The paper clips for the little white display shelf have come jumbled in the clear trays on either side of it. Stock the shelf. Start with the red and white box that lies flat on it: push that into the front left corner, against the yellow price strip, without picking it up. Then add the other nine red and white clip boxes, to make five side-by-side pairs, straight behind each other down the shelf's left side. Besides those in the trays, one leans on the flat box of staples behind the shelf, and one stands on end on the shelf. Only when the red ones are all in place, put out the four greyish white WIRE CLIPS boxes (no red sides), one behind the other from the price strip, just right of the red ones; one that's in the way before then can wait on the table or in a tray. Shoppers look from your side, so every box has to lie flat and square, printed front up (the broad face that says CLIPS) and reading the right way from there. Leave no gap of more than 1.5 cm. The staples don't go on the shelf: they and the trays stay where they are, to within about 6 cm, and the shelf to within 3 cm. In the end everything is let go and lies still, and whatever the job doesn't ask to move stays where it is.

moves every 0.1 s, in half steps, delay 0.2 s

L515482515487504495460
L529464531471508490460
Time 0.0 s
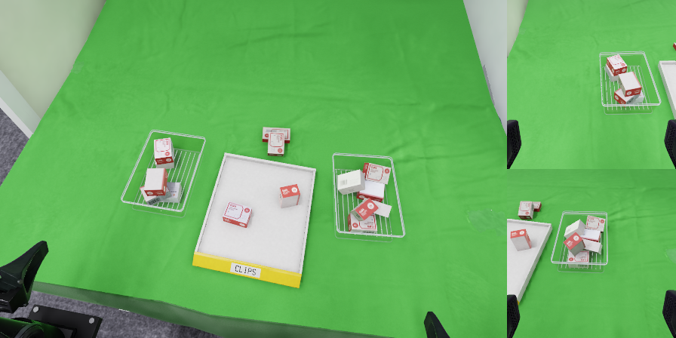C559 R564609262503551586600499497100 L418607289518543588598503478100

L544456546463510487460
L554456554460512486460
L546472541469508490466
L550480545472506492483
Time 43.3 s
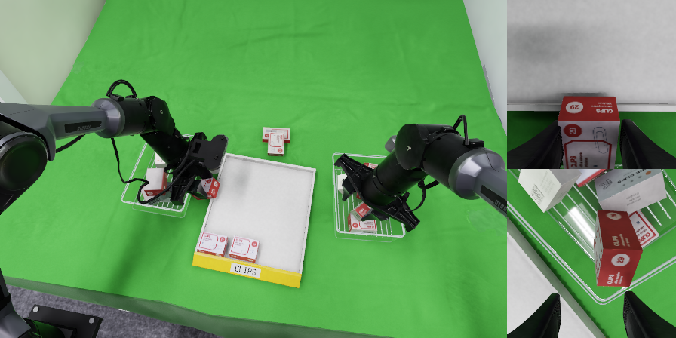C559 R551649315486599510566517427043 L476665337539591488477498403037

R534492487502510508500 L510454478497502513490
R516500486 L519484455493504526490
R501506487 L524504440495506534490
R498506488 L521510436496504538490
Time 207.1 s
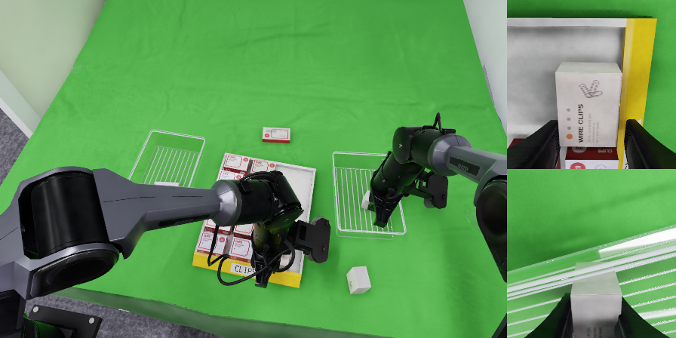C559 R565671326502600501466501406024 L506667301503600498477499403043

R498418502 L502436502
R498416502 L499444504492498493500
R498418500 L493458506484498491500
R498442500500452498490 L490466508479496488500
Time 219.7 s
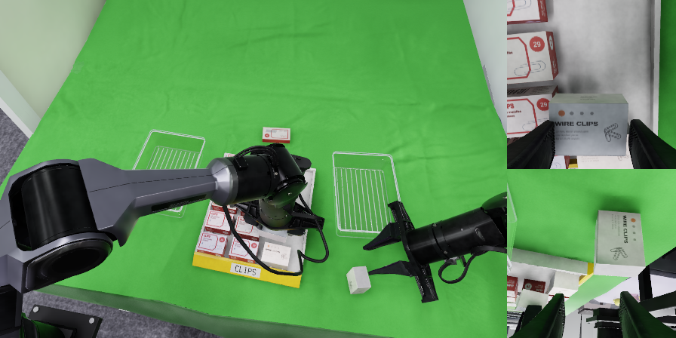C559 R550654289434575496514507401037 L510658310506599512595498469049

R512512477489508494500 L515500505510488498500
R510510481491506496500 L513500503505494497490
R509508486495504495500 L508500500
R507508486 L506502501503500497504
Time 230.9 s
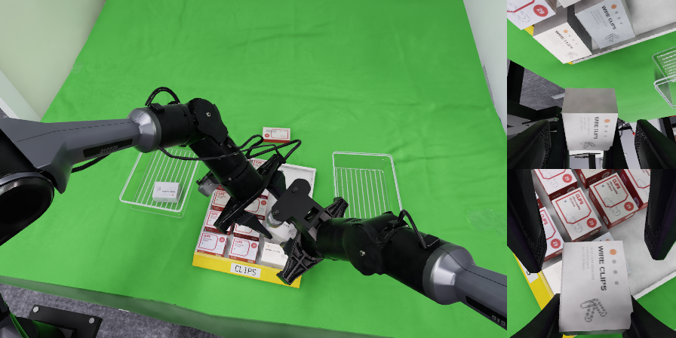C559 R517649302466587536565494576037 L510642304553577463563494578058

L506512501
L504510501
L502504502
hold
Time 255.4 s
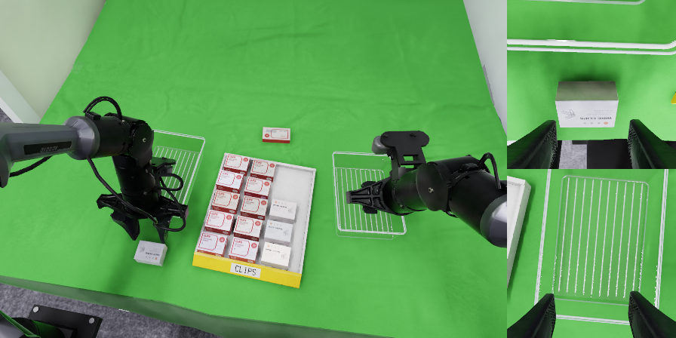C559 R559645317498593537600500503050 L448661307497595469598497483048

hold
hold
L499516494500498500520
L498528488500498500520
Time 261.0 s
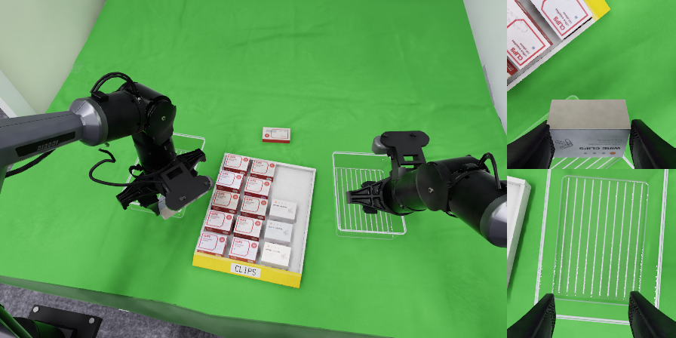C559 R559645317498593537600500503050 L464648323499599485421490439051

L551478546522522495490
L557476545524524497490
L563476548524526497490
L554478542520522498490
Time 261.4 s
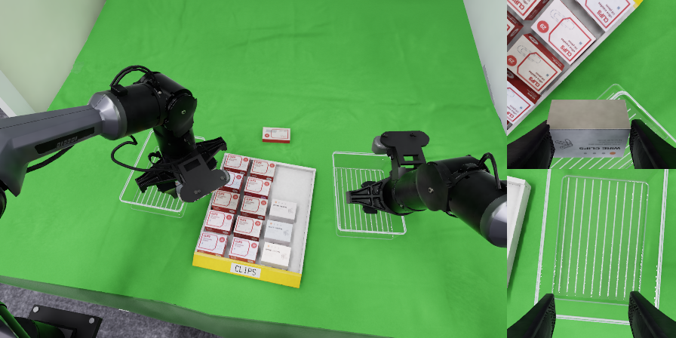C559 R559645317498593537600500503050 L472646328501600493415497448051

L560480541522526497490
L568480539524528497490
L558482533520524498490
L563484529520526498490
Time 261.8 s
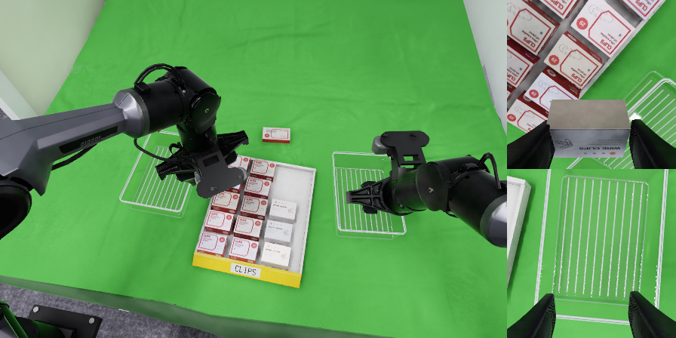C559 R559645317498593537600500503050 L481644333501600503408502460051

L571486528522530499490
L558488524518524498490
L565492519520528500490
L573494517521530502490
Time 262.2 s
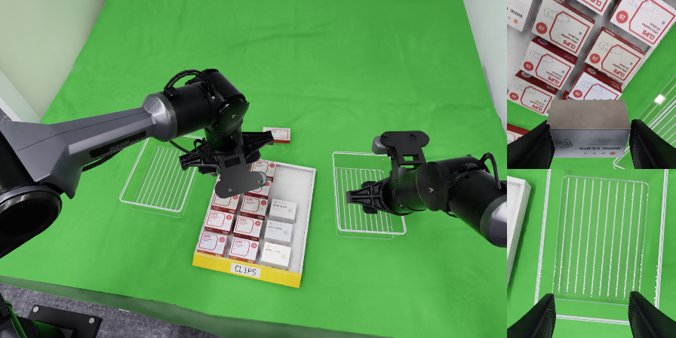C559 R559645317498593537600500503050 L492644336503599511403505475051

L559494516518524500490
L563498509518528500490
L569504506519532502490
L559500506517526503490
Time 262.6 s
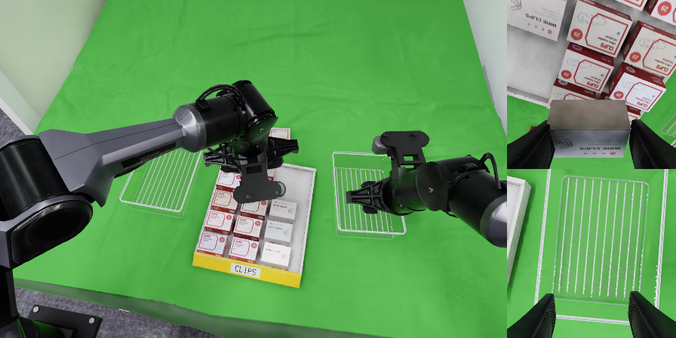C559 R559645317498593537600500503050 L503646337504598519400506492051

L559506500517526503490
L555508499515526503490
L554508497515526503490
L543514499513520503490
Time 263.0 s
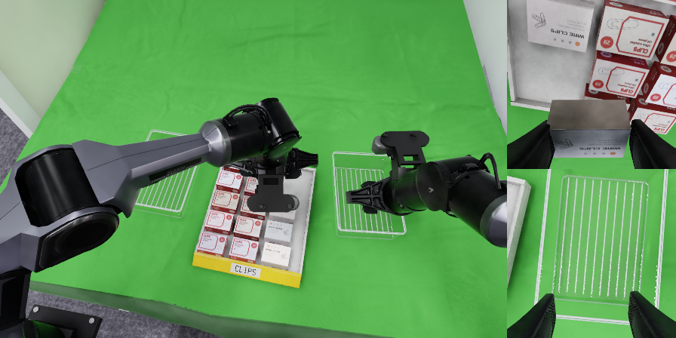C559 R559645317498593537600500503050 L513649335505597524400503508051

L529514502511512502490
L520512506508508500490
L514508507508506498490
L514504507508504498490
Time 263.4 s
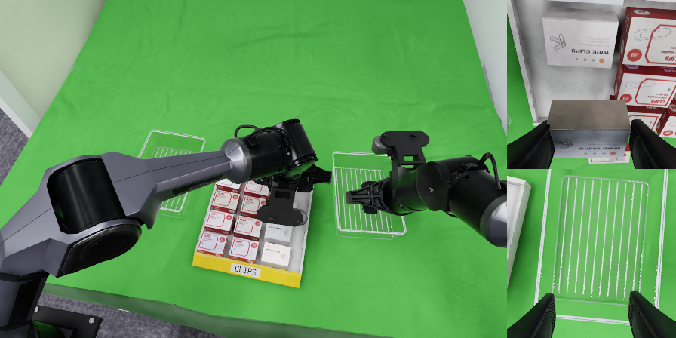C559 R559645317498593537600500503050 L518654333504596527402499518051

L511504506506504499490
L509508504504504499490
L509508504
L509506504506504499490
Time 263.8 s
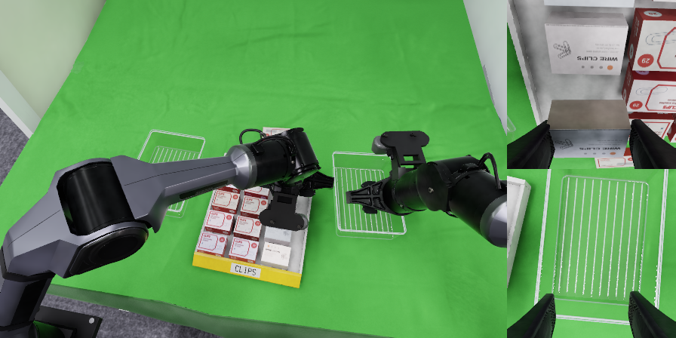C559 R559645317498593537600500503050 L519657333505596528402499520051

L505500505
L504496507
L504492507
L502490508
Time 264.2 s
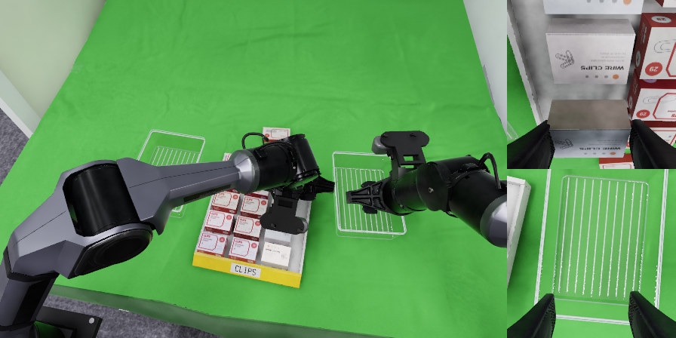C559 R559645317498593537600500503050 L520659333505596529402498522051

L502490508
L502490508
L503492505
L503492503
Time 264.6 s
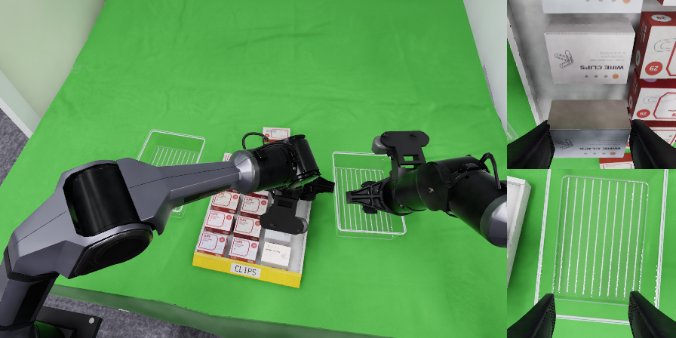C559 R559645317498593537600500503050 L520659333505595529403498522051

L503492503
L502494502
L502494502
L502494502
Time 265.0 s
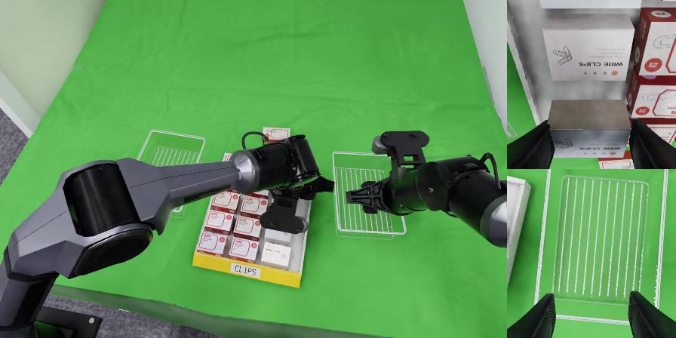C559 R559645317498593537600500503050 L520659333505595530402498522051

L502494502
L502494502
L502496502
L502496502
L502496502
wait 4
L500512498
L500524498
L500524498
L495532497
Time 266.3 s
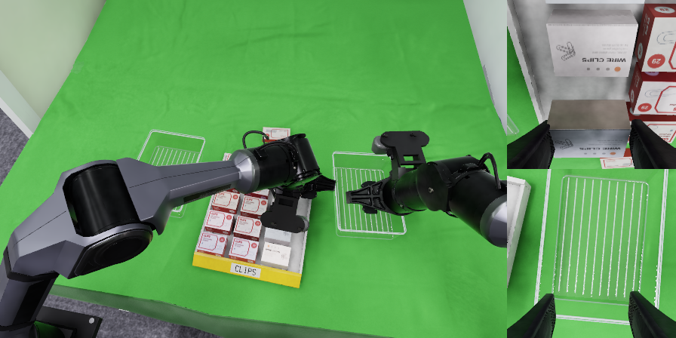C559 R559645317498593537600500503050 L521658334506595531402499522051

L493538495
L493542495499500506490
L493538495497498507490
L491536494497498505490
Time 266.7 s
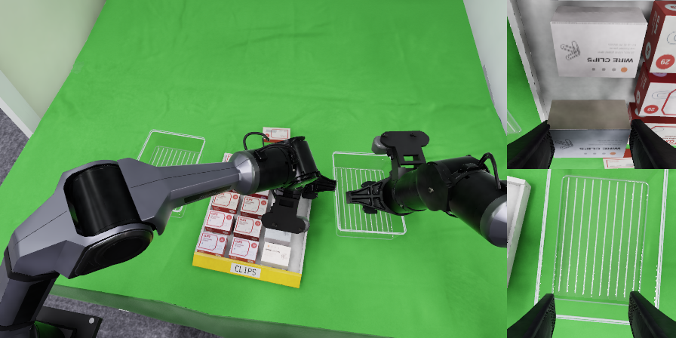C559 R559645317498593537600500503050 L521659334507595532402500522051

L491536494
L491536494
L491538494
L491534494
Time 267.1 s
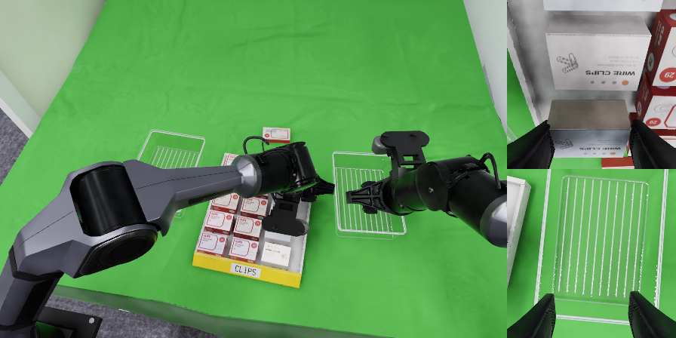C559 R559645317498593537600500503050 L521662334507595531402500521051

L491528494
L491524494
L491522496
L491522496
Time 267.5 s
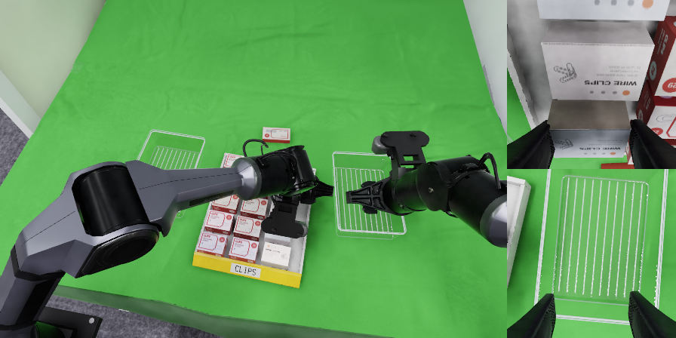C559 R559645317498593537600500503050 L521664334507595531402500521051

L491522496
L493520495
L495512497
L498506498
hold
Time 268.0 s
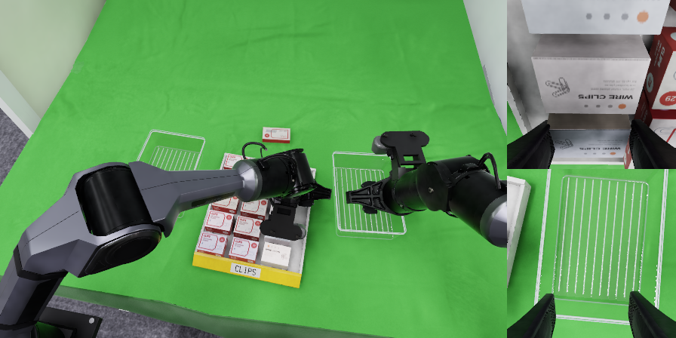C559 R559645317498593537600500503050 L520666333505595530402499521051

hold
hold
L500500500500502502514
L500500500500500502507
hold
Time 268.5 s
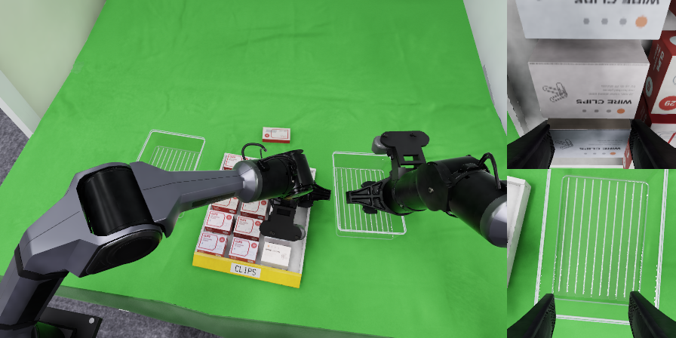C559 R559645317498593537600500503050 L520667333505595531402498521053

hold
hold
hold
hold
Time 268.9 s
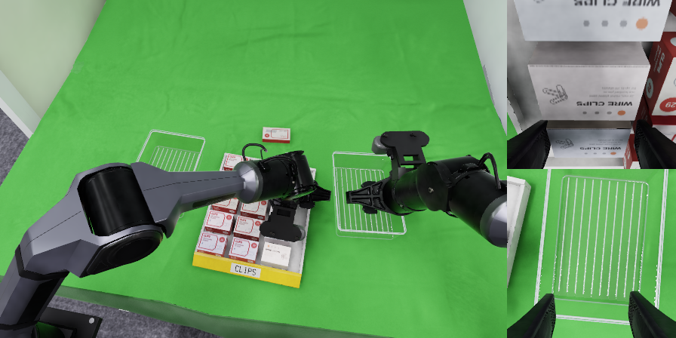C559 R559645317498593537600500503050 L520667333505595531402498522058

L499478496
L496458493
L496442489
L498428488
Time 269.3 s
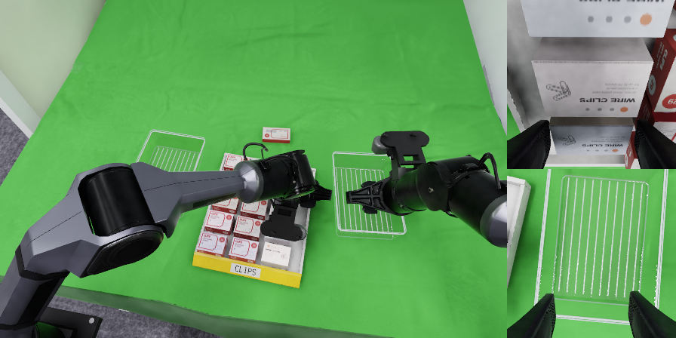C559 R559645317498593537600500503050 L520666333504595531402497521058

L475438505496492493500
L449452521494484489500
L429466531491478488500
L443480529492482491500
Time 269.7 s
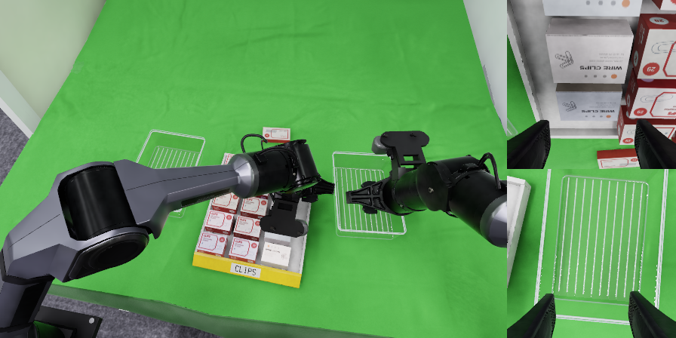C559 R559645317498593537600500503050 L518657332505595531402499520058

L444482524494480489500
L437478522493478487500
L425476524493474485500
L419474525492470483500
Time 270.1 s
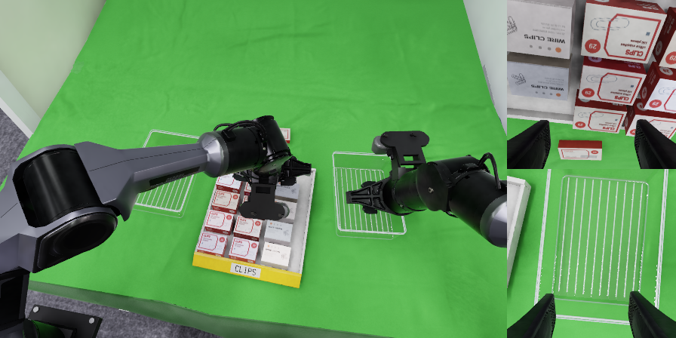C559 R559645317498593537600500503050 L507654337505596528400502509058

L417476524494468483500
L420478517494470483500
L419478513494468483500
L416480510494468481500
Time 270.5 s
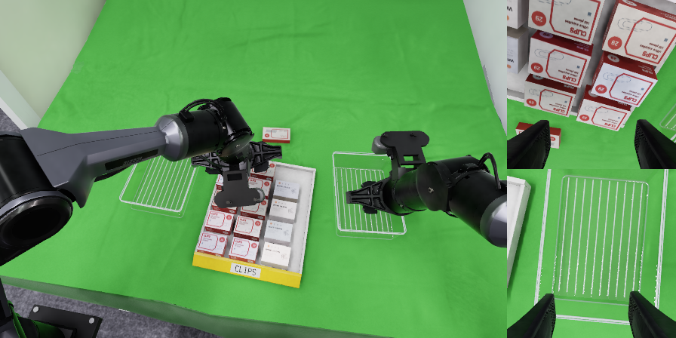C559 R559645317498593537600500503050 L492650341507596525401510492058

L422482506496468482500
L421484502496468482500
L420484499498466482500
L428484497498468482500
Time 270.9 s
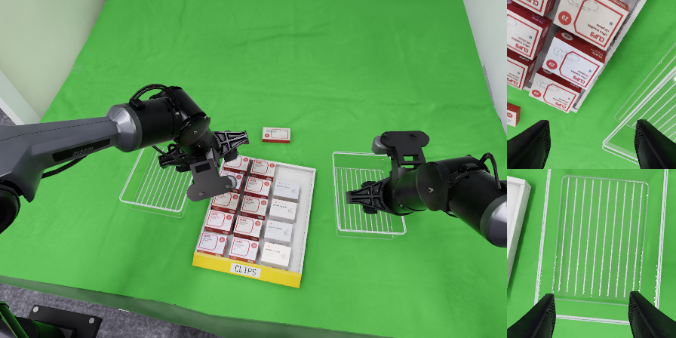C559 R559645317498593537600500503050 L480648343510596524404516477058

L427486493498468482500
L429488491498468482500
L434490489499470484500
L456492493499478488500
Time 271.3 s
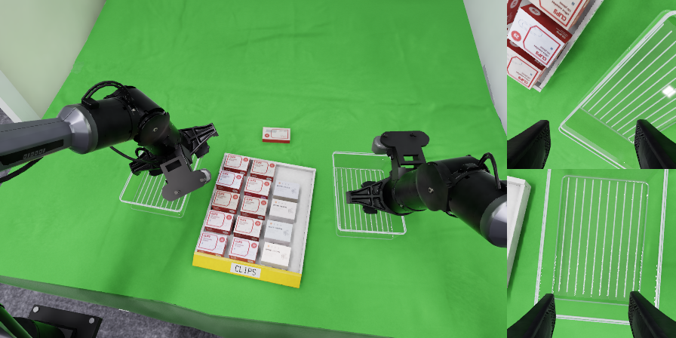C559 R559645317498593537600500503050 L467646342513596525410522461058

L466494493502482489500
L468494493502482489500
L469496490502482489500
L472496492500484490500
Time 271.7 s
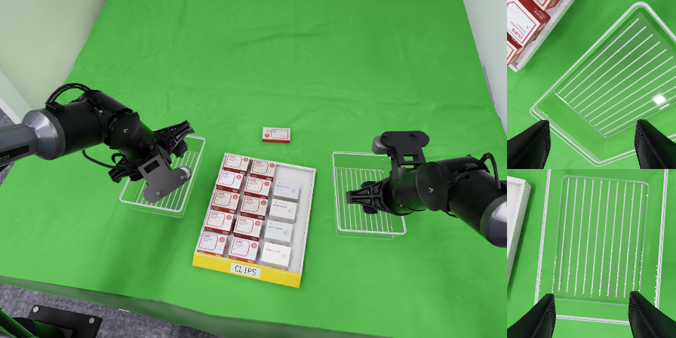C559 R559645317498593537600500503050 L458645340515595526417526451058

L478496494500486492500
L481496496500488492500
L481496496503488493500
L480496494503488493500
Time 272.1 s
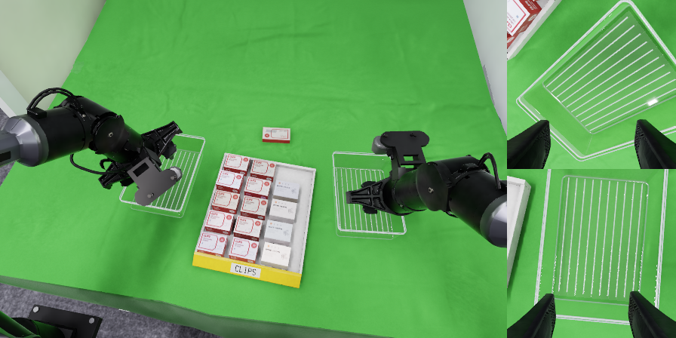C559 R559645317498593537600500503050 L454645339516595527421528446058

L482496494501488494500
L487496497493448479500
L494496499486406462500
L498496498481374451500
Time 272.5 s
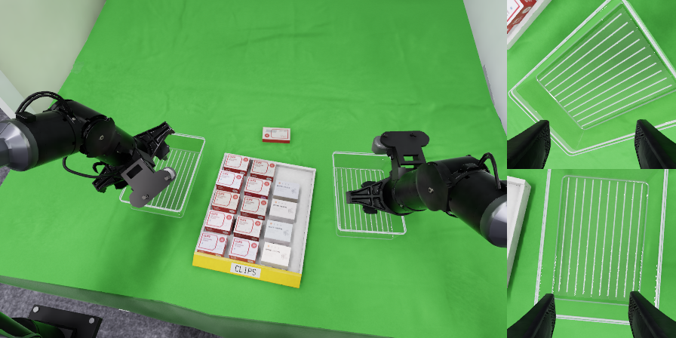C559 R559645317498593537600500503050 L452644339516595528426530439058

L498496498479364447500
L498498498479362447500
L498498498479362447500
L498498498476360446500
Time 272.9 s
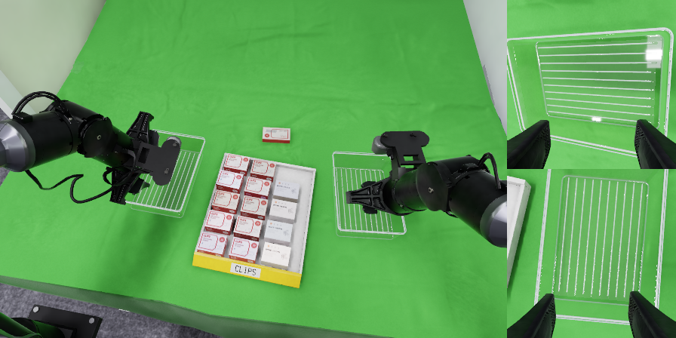C559 R559645317498593537600500503050 L451645338518594530482533407058

L498496498478360445500
L498496500478360445500
L498496500479360447500
L498496500486404462500
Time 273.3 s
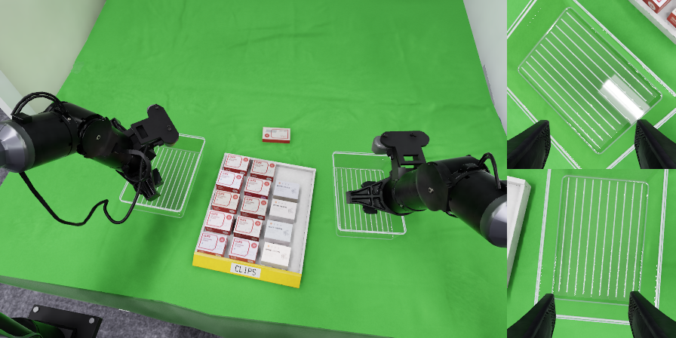C559 R559645317498593537600500503050 L450645337518593533559516421058

L498494502493448479500
L500494502500482490500
L500494502503492493500
L500494502503494495500
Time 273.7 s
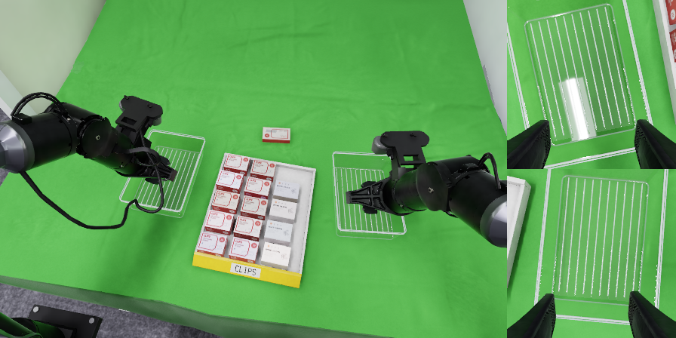C559 R559645317498593537600500503050 L450646336516593534591499458058

L498494502503496495500
L498496502
hold
hold
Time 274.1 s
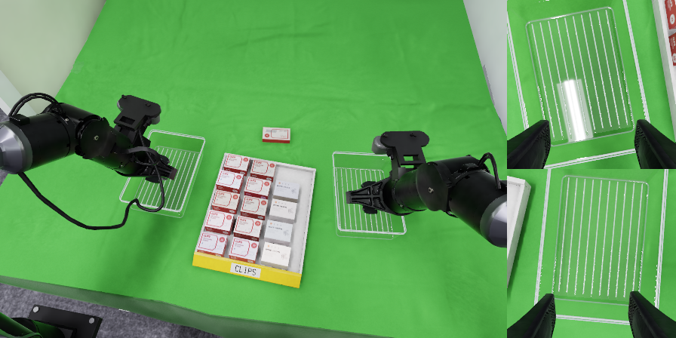C559 R559645317498593537600500503050 L450645337517592535592498460058

hold
hold
hold
hold
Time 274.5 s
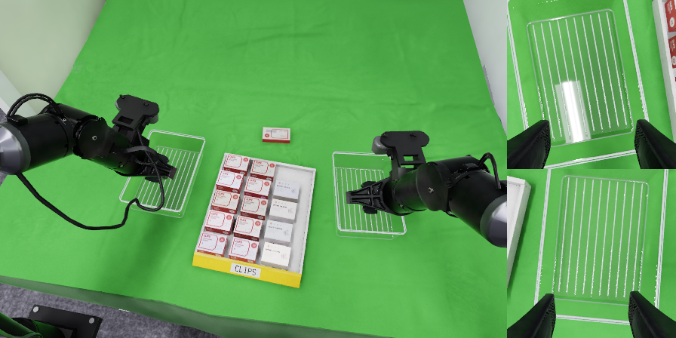C559 R559645317498593537600500503050 L450645337518592536592497461058

hold
hold
hold
hold
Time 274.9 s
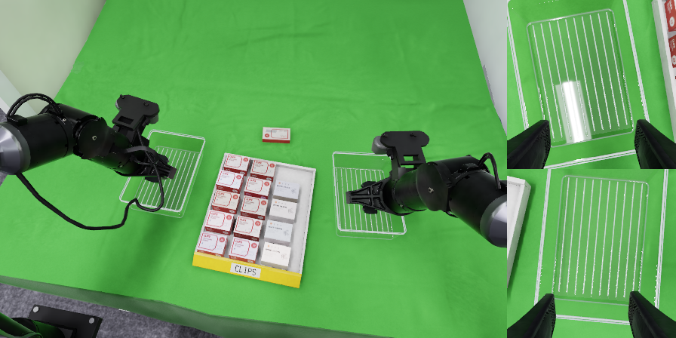C559 R559645317498593537600500503050 L450645337518592536592497461058

hold
hold
hold
hold
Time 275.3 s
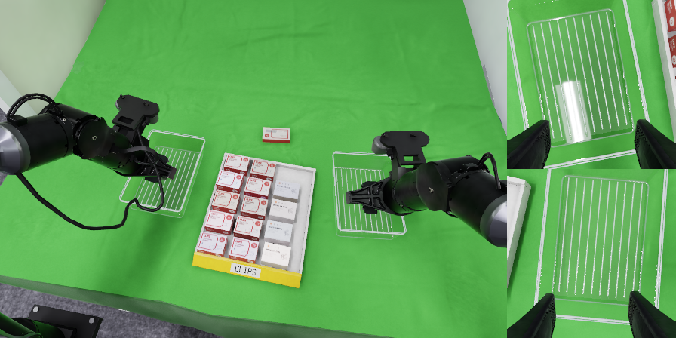C559 R559645317498593537600500503050 L450645337518592536592497461058

done
